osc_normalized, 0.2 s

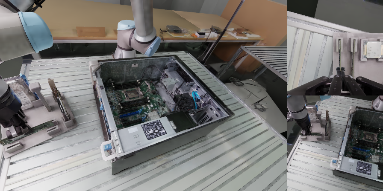R 444 -463 80, 0 0 -100, -97 -25 0, 2. Camera 727 -264 500, -57 38 -73, 39 91 18

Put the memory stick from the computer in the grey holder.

[0.000, 0.000, -0.014, 0.000, 0.000, 0.000, 1.00]
